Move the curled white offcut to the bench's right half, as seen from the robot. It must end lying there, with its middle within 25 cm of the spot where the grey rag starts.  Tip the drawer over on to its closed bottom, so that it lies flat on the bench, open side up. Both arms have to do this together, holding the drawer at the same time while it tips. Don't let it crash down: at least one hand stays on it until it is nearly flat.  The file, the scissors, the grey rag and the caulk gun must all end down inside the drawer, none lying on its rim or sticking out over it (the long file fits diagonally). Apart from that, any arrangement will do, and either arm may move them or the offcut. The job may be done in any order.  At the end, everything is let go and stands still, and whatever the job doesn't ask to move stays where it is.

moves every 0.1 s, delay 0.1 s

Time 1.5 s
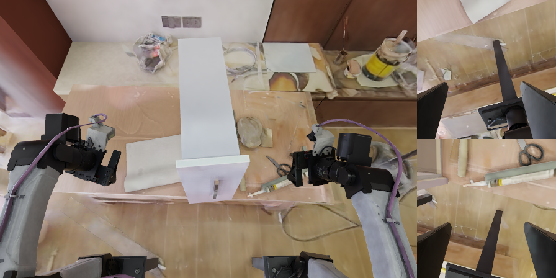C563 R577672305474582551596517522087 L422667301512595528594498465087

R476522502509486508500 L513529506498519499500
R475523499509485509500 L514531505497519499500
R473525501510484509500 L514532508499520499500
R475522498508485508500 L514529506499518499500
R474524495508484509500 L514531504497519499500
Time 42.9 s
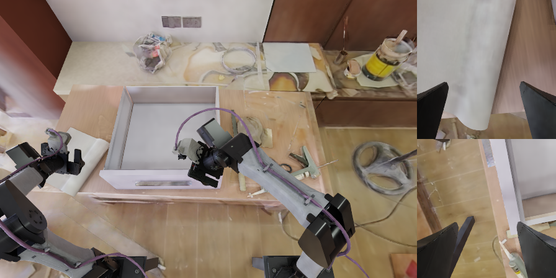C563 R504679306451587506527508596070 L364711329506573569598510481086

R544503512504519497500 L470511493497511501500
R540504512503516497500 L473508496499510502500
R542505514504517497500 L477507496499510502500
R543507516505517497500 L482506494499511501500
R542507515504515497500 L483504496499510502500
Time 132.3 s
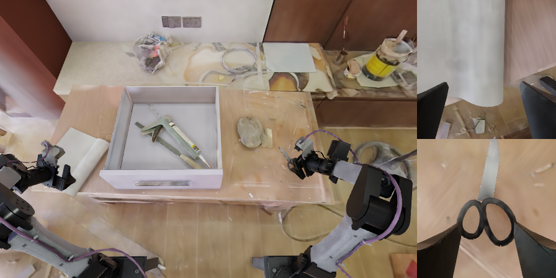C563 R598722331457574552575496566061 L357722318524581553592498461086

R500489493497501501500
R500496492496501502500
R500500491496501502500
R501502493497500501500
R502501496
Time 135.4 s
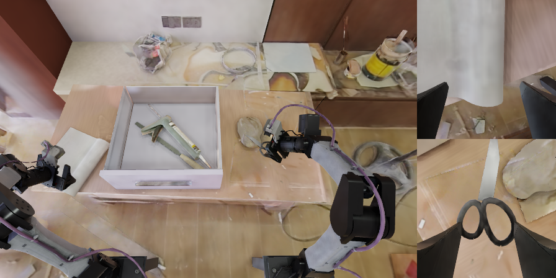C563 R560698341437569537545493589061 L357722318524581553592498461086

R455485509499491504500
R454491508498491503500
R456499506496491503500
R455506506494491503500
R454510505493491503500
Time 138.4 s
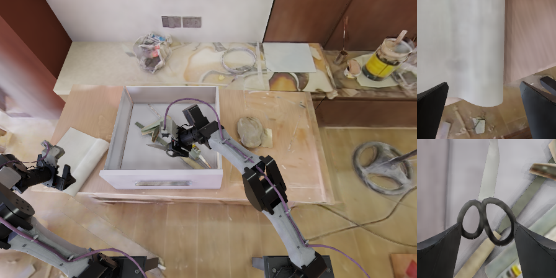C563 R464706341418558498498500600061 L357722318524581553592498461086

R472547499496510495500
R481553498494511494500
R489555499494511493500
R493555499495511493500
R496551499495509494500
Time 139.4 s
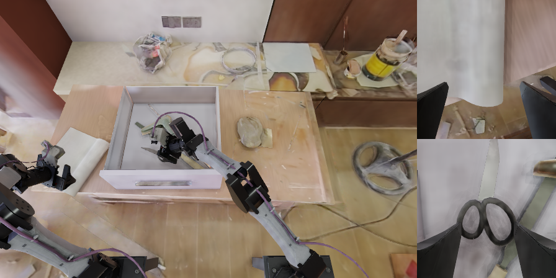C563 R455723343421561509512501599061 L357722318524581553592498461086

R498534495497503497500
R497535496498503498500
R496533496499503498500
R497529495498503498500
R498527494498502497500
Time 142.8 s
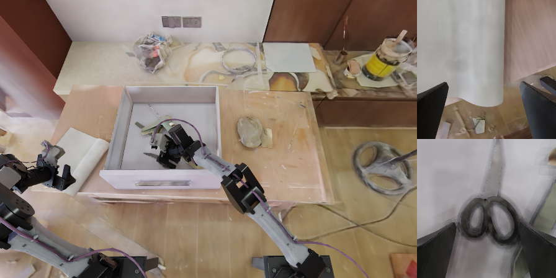C563 R454732342422562510515503599075 L357722318524581553592498461086

R513446510503503501500
R525443516502507501500
R536445522502511500500
R544450528501515499500
R547453530501518499500
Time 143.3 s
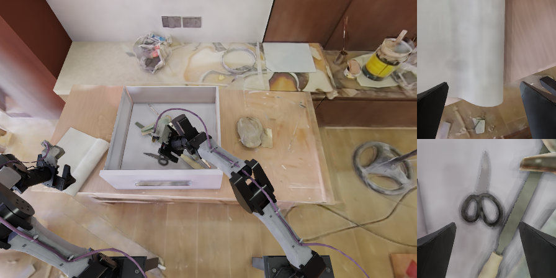C563 R462713347423562517522501598075 L357722318524581553592498461086

R547453531501520500500
R547453531501521500500
R548451532501521500500
R549451532501521500500
R547459526500520500500
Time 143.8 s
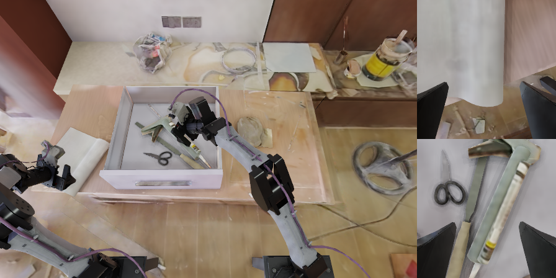C563 R479697359430563535544499590075 L357722318524581553592498461086

R545464522499519499500
R538468517499517499500
R539474513498516499500
R542476511499516499500
R544477509498516499500
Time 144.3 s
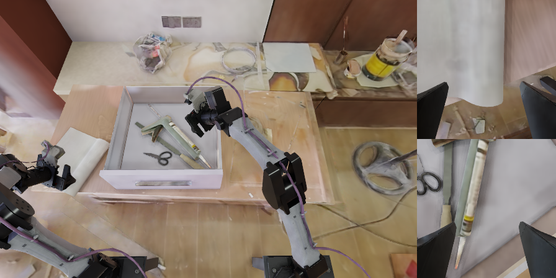C563 R495691365441568544561501579075 L357722318524581553592498461086

R547484505497516499500
R548493502496516499500
R549500499495516499500
R550501501496517500500
R550497504499517501500
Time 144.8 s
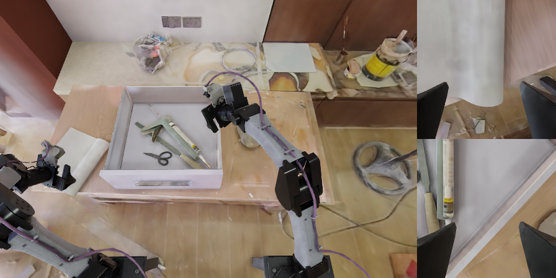C563 R513690366452572550575504566075 L357722318524581553592498461086

R547494505500517501500
R546496504500517501500
R546500504500517502500
R540502502500515502500
R537511498498515501500
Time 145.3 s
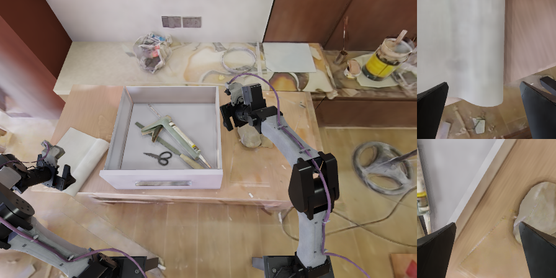C563 R530692369461572557586506551075 L357722318524581553592498461086

R534518496497515500500
R530519494497513500500
R528524495497514500500
R527528496498514499500
R526532496498514498500
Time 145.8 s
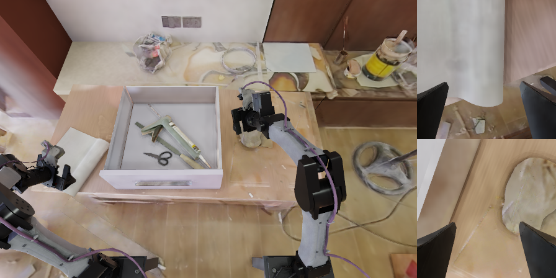C563 R540702368470574560592508537075 L357722318524581553592498461086

R528538497498515497500
R529543500499517496500
R529547500498517496500
R529550500498517496500
R528547500498516496500
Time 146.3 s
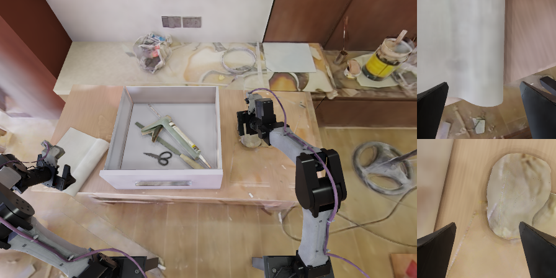C563 R547711371481571568597504523075 L357722318524581553592498461086

R526540500499515497500
R522533499499513497500
R520528499499512498500
R518525499499511498500
R518523499500510498500
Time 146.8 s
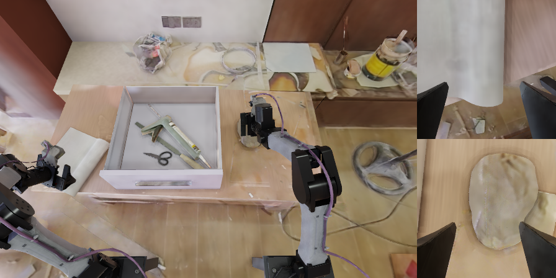C563 R552716375491568573599501511075 L357722318524581553592498461086

R518523499500510498500
R516524497498509498500
R515523496498508499500
R514519498499508499500
R512517497499507499500
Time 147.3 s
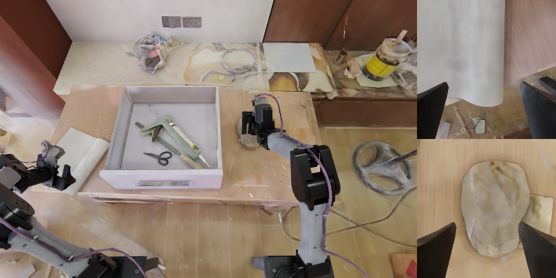C563 R554716377496564576600501504075 L357722318524581553592498461086

R511519495498506499500
R510520494497505499500
R509520493497504499500
R509521493496503499500
R509521493496503499500
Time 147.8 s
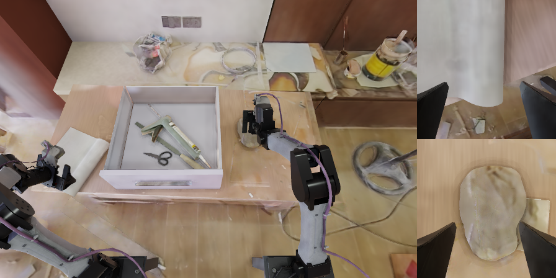C563 R555716378498563577600500502075 L357722318524581553592498461086

R508519493496503499500
R506513495498502500500
R502504498
hold
R500498501
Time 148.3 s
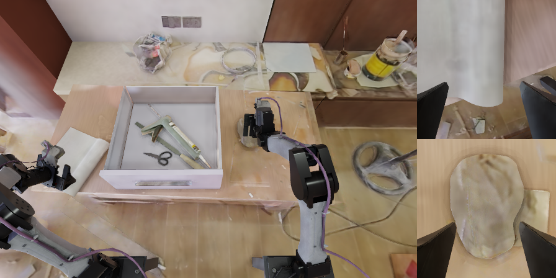C563 R557721376501566575600500499075 L357722318524581553592498461086

hold
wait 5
R499503501500500500512 L502504499
R499507501499500499512 L503507498499501499500
R500517502498500499506 L507518497497501497500
R501527504497500499500 L511528496496501496500
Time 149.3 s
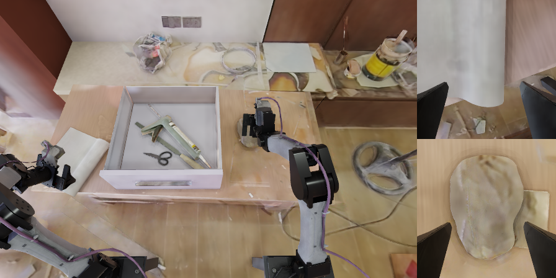C563 R557723376501567575600500499086 L357722318524581553592498461086

R501531509 L512538497495501495500
R500525515 L511540499496501496500
R500512517 L511533499496501497500
R498506518504499500500 L509527502498500498500
R498503518504499500500 L506524503
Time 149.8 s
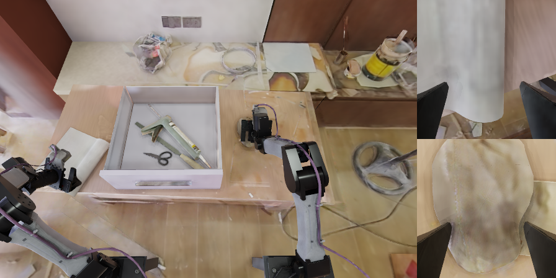C563 R558735376502569572600499499086 L357732319526581552592496460086

R498505517504499500500 L506524502498499499500
R498505512 L508521499497500498500
R498505510 L507517500498500499500
R499506509 L505516501
R499508509 L504517501499499500500
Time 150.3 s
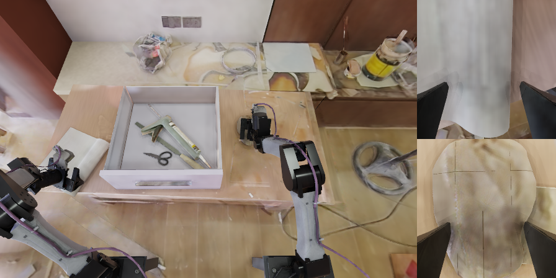C563 R557737380501567574600500499086 L357737320525581553592498461086

R499508507 L505517500
R499508506501499500500 L505515500
R499509505 L506515499498499499500
R499508504 L505514500
R499508503 L504511500
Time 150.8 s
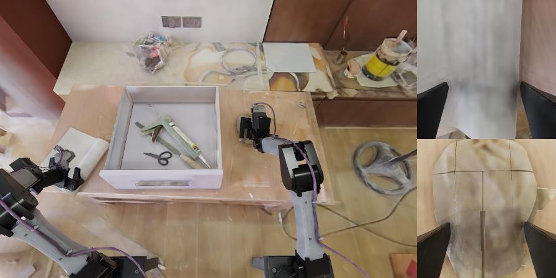C563 R557737382501565576600500499086 L356739322523580555592500462086

R499508503 L506511498
R499507502 L506511498
R499507502 L506510498
R500507501 L505509498
R500507500 L505509498
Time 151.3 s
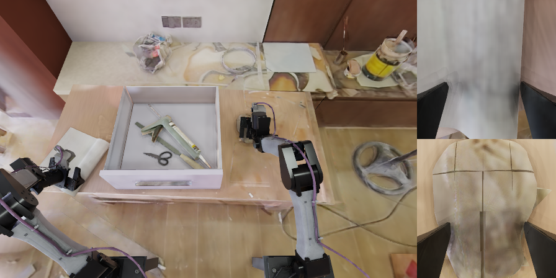C563 R557737383501565576600500499086 L356739322523580555592500462086

R500507499 L505509498
R500506498 L504508499
R500506497 L503505499
R500506496 L501502500
R500505496
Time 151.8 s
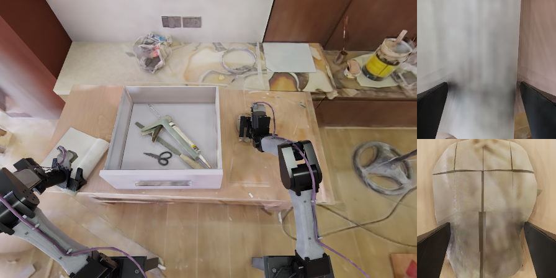C563 R557737384501564576600500499086 L357741321524581553592498462086

R500505496
R500505496
R500505496
R500505497
R500505497
R500504497
R500504497
R500504498
R500504497
R500504497
R500504498
R500504497
R500504498
R500504498
R500504497
R500503498
R500504498499500500460 L500500500500500500460
R500504498499500500460 L500500499500500500460
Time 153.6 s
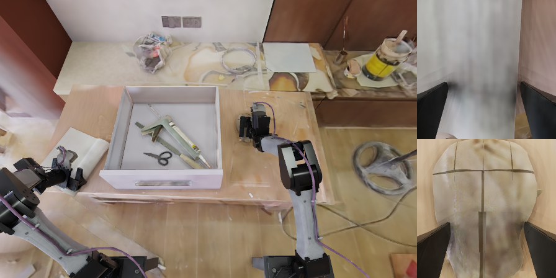C563 R557737384500564577600500500071 L357741322524581553592498462070

R501505497499500500460 L500500500500500500460
R500505496499500500460 L500500500500500500460
R497505496499500502460 L500500499500500500460
R496505495499500502460 L500500500500500500460
R496505495499500502460
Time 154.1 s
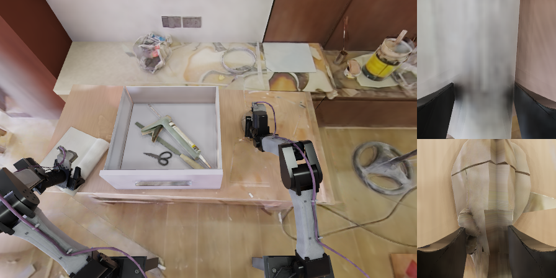C563 R558737384501564577600498500041 L357741322524581553592498462066

R496506495498500502460
R496504495 L500499500
R496501496499500502490
R497498498 L499497500
R497496497 L499497500
R497493498 L499494501501500501490
R496489499501500502490 L498492501
R496483500 L498489502
R496477500 L497486502
R496466502503500502490 L496482503502500502490
R496456505504500502490 L495477505503500503490
R496442509507501503490 L495471505503500503490
R495428515510501503490 L493465506503500503490
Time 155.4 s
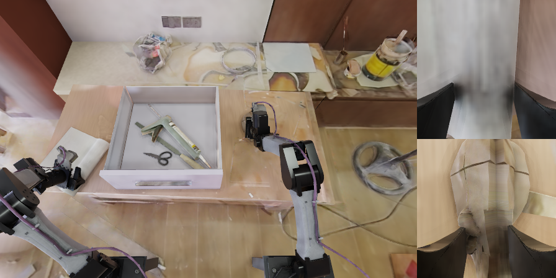C563 R558737381501568573600498500041 L358741321524582552592497462066

R496431518511501503490 L492467508504500504490
R496433522513501503490 L490470510505500504490
R495421525515501503490 L491469510505500504490
R495421525515501503490 L492471509505500504490
R496422527516502503490 L491471510505500504490
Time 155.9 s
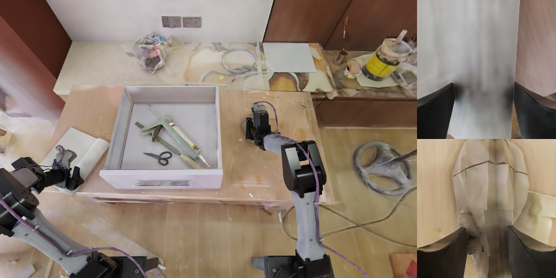C563 R558734379501571570600498501041 L358738321524582552592497462066

R496427527516502503490 L491473509505500504490
R496430526515502502468 L492476509504500503490
R496430526516502502473 L493476508504500503490
R497429528516502502473 L492476509504500503490
R497432527516502502473 L491478509505500504490
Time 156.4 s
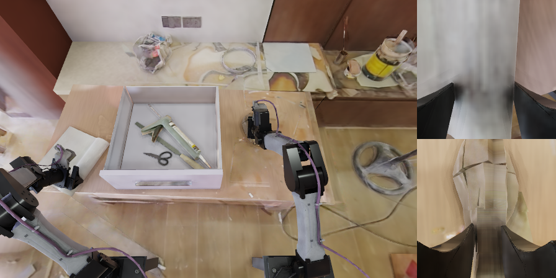C563 R558731380500570572600499501027 L357735321523582553593498462066

R498432523514501502490 L493481507503500503490
R498439518511501501490 L496486505
R499448512507501501490 L498488503
R500460508504501500490 L497488503
R500466506503501500490 L496488504
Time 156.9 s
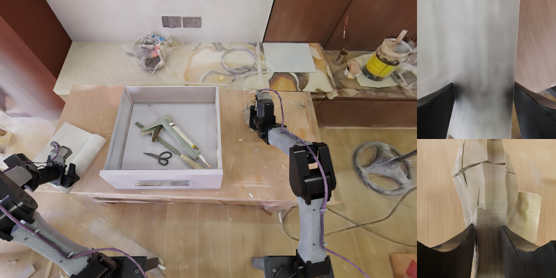C563 R557715384499564577600501500027 L357730322522581554593500462066

R500467507504501500490 L496489505
R500470508504501500490 L496492504
R500470506503500500490 L498493503501500500490
R501472504502500499490 L499493502500500499490
R501473503 L499492502
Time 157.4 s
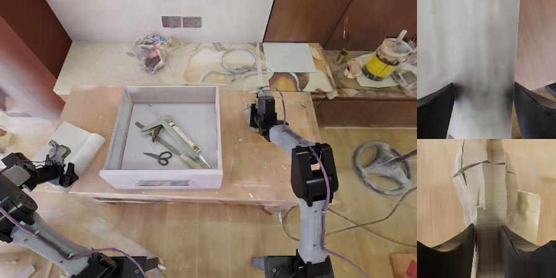C563 R557712383500566575600500500027 L358728321523582553593499462066

R501475504502500499490 L497493503
R501480502501500499490 L497494503501500500490
R501482503 L498495503
R501481505503500499490 L498496503
R501481506503500499490 L497496504
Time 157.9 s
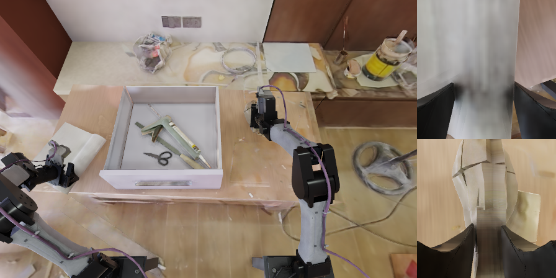C563 R558712381500568573600500500027 L358728321524582552592497462066

R501480506504500499490 L497496504
R500479508504500500490 L497496504
R500479508504500500490 L497496504
R500481507504501500490 L497496504
R501486504503501500490 L498498503
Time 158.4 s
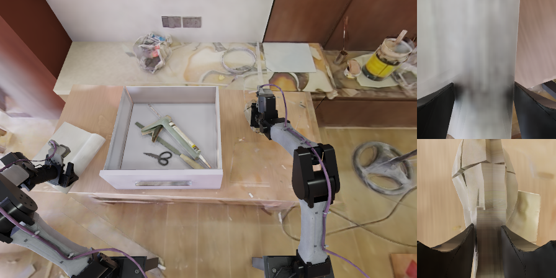C563 R557708382500567574600500500027 L357727321523582553593498462066

R501494502
hold
R501504499
R500504499
R500504499
R500504499
R500504499
R500504499
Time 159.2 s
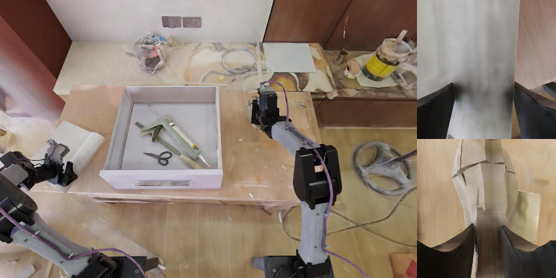C563 R558706383501566575600500499027 L357726322523581554592499462066

R500504499
R500504499
R500504499
R497498500501499500490
R494492500
R486477501504497500490
R479461502507495501490
R469441503510492501490
R464426503512491502490
R461421502512489502490
R459422500511487501490
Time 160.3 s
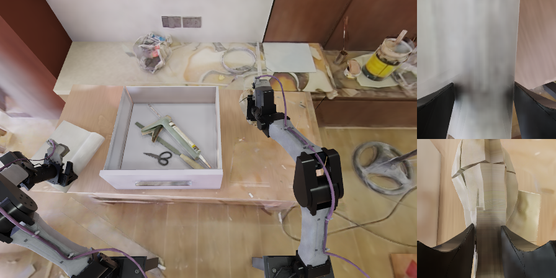C563 R547690383495559580600501506027 L357726322523581554592499462066

R456435494507485500490
R453447490505484500490
R451465486503484500490
R451477485501484499490
R457484485500486499490
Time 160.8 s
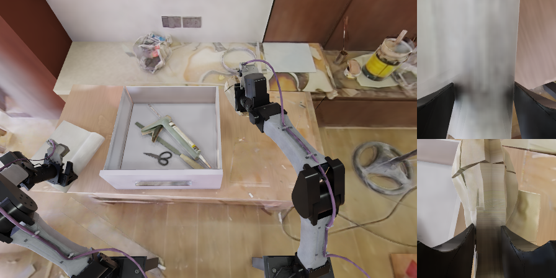C563 R530673379482557580598501522027 L357726322523581554592499462066

R457486488501486499490
R456490489501487500490
R454494489501486500490
R452500489500486500490
R452506489499486499490
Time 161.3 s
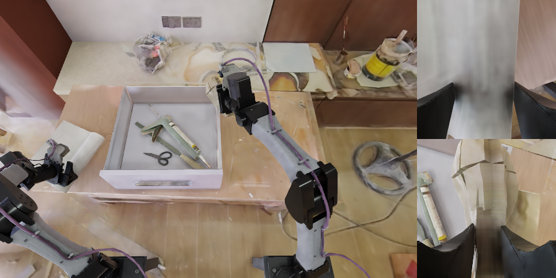C563 R513666373470554578593501536027 L357726322523581554592499462066

R451511491499487499490
R465518494498490498490
R465522494497490498490
R462520494498489498490
R455517494499488498490
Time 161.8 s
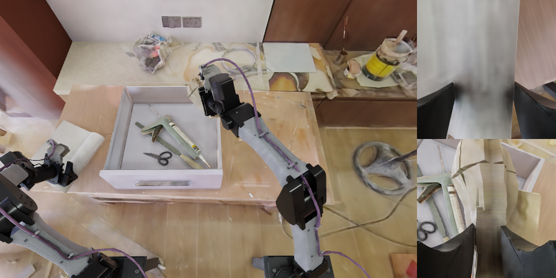C563 R499664370461552576589501546026 L357726322523581554592499462066

R464517493498489498490
R465524489496489497490
R466531487495489496490
R467534488495489496490
R466543484494489495490
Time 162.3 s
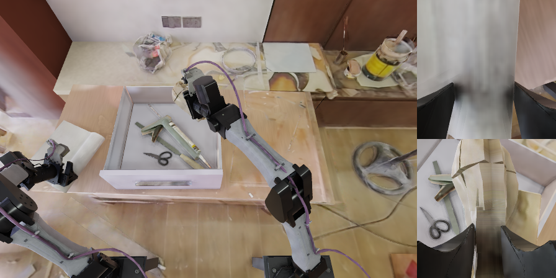C563 R486666366454554570583500555026 L357726322523581554592499462066

R467548483493489495490
R472548484493490495490
R475552485493491495490
R478554486494492495490
R479555486494493495490
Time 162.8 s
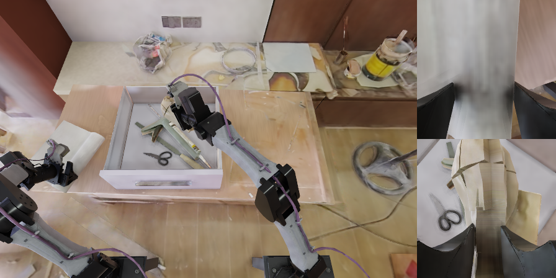C563 R476678360450559563578500562026 L357726322523581554592499462066

R479562488495494495490
R480569490495495495490
R485570490494496495490
R489574493494497495490
R491574497495499496490
